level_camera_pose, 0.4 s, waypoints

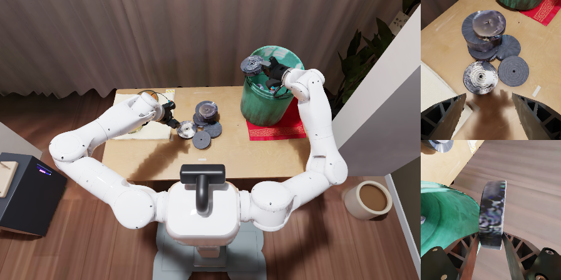R 209 811 793, -50 40 77, -44 -88 18, 26. L -189 1037 662, 36 88 30, 64 0 -77, 58. Camera 1238, -2 88 47, 100 2 0
R552703448450540577456412518026 L453759416536588530564500423058

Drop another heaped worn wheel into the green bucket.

R557700451451536579460410516000
